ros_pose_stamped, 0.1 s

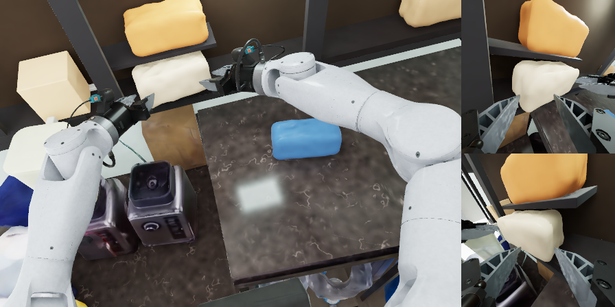R 688 -43 256, 63 72 -29, 68 -69 -24, 56. L 665 130 259, 80 -53 -29, -47 -85 24, 57. Camera -14 3 876, 59 -6 -81, -23 -97 -10
right_pose: {position: {x: 0.6879, y: -0.0429, z: 0.2561}, orientation: {x: -0.768, y: -0.239, z: -0.505, w: 0.313}}
right_gripper: {position: 0.0564}
left_pose: {position: {x: 0.6653, y: 0.1296, z: 0.2594}, orientation: {x: 0.792, y: -0.133, z: 0.545, w: 0.240}}
left_gripper: {position: 0.0565}

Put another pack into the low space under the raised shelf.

right_pose: {position: {x: 0.6762, y: -0.0513, z: 0.2528}, orientation: {x: -0.771, y: -0.229, z: -0.512, w: 0.300}}
right_gripper: {position: 0.0316}
left_pose: {position: {x: 0.6509, y: 0.1333, z: 0.2539}, orientation: {x: 0.795, y: -0.126, z: 0.548, w: 0.229}}
left_gripper: {position: 0.0318}
